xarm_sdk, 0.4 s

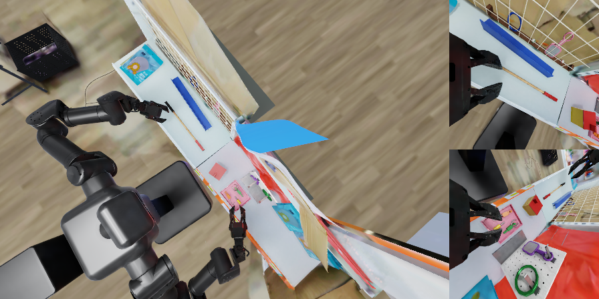R 368 -257 97, 38 56 -73, 86 -51 6, 25. L 313 413 97, 35 -19 -92, -79 -59 -17, 41. Camera 418 -52 1194, 6 10 -99, 84 -55 0
right.set_servo_cartesian([368.4, -256.7, 97.4, 175.2, -42.5, 62.8])
right.set_gripper_position(227)
left.set_servo_cartesian([312.9, 412.7, 97.4, -169.4, -20.9, -56.9])
left.set_gripper_position(365)

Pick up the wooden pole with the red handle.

right.set_servo_cartesian([368.4, -242.3, 84.8, 175.8, -40.3, 70.6])
right.set_gripper_position(225)
left.set_servo_cartesian([320.3, 425.0, 85.0, -170.6, -14.9, -62.8])
left.set_gripper_position(362)
